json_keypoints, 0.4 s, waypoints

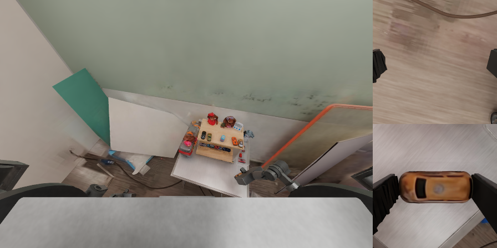R 341 -391 62, 27 15 -95, 46 -89 -1, 64. L 263 529 -273, 21 0 -98, 0 -100 1, 96. Base. Camera 63 2 1006, 64 0 -77, 0 -100 0
{"right": {"points": [308.2, -408.5, 175.8, 321.5, -353.5, 61.9, 360.2, -428.5, 61.5]}, "left": {"points": [237.9, 530.0, -155.4, 263.6, 471.5, -272.3, 263.3, 587.4, -272.9]}, "base": [0.0, 0.0, 0.000]}

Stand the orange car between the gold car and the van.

{"right": {"points": [361.8, -353.9, 310.0, 353.2, -299.6, 195.9, 415.1, -351.2, 195.2]}, "left": {"points": [237.9, 530.0, -155.4, 263.4, 471.8, -272.3, 263.4, 587.0, -272.9]}, "base": [0.0, 0.0, -0.002]}
